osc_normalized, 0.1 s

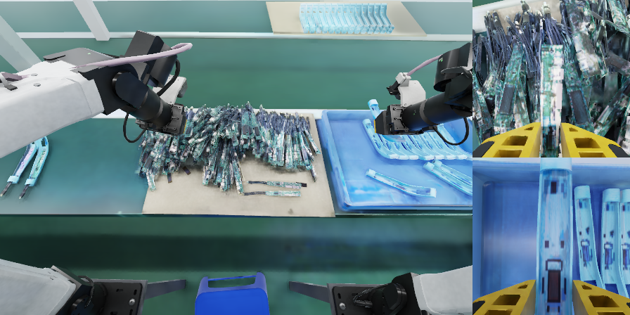R 402 -390 116, 41 2 -91, 5 -100 0, 24. L 376 160 149, 40 -6 -92, -20 -98 -2, 13. Camera 57 -1 559, 49 1 -87, 2 -100 -1

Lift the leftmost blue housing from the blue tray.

[0.000, 0.000, 0.000, 0.000, 0.000, 0.000, 0.73, 0.013, 0.004, -0.001, -0.008, 0.004, 0.028, 1.00]
